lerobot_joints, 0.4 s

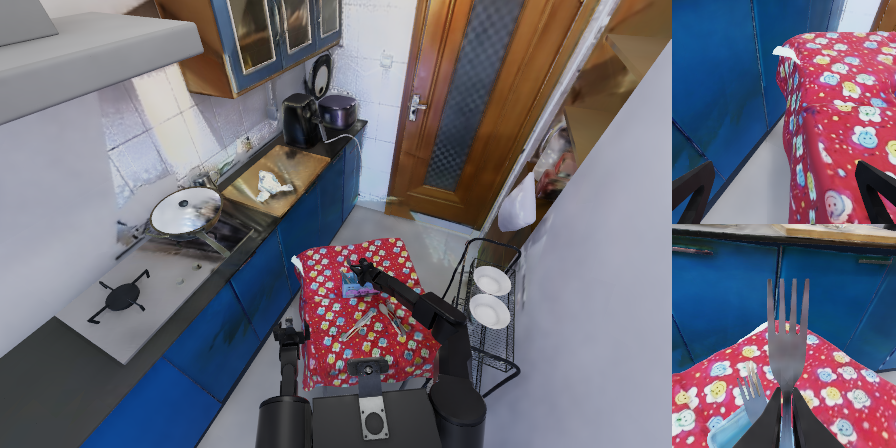R joints -58 22 73 -58 -54 11 1, 650 -37 176, 68 68 -26, 72 -68 11, 8. L joints -5 -6 1 104 6 1 -33, 438 241 97, 92 2 -39, 2 -100 0, 99. Camera -116 79 1253, 70 -4 -71, -7 -100 -1
{"right_j1.pos": -57.8, "right_j2.pos": 22.4, "right_j3.pos": 72.9, "right_j4.pos": -57.9, "right_j5.pos": -54.2, "right_j6.pos": 10.7, "right_j7.pos": 1.4, "right_grip.pos": 8, "left_j1.pos": -4.7, "left_j2.pos": -5.9, "left_j3.pos": 0.9, "left_j4.pos": 104.3, "left_j5.pos": 5.9, "left_j6.pos": 1.1, "left_j7.pos": -32.7, "left_grip.pos": 99}

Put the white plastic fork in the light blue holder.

{"right_j1.pos": -56.2, "right_j2.pos": 20.8, "right_j3.pos": 74.0, "right_j4.pos": -53.7, "right_j5.pos": -53.3, "right_j6.pos": 11.6, "right_j7.pos": -1.1, "right_grip.pos": 0, "left_j1.pos": -4.5, "left_j2.pos": -6.0, "left_j3.pos": 1.0, "left_j4.pos": 104.6, "left_j5.pos": 5.9, "left_j6.pos": 1.1, "left_j7.pos": -33.2, "left_grip.pos": 99}
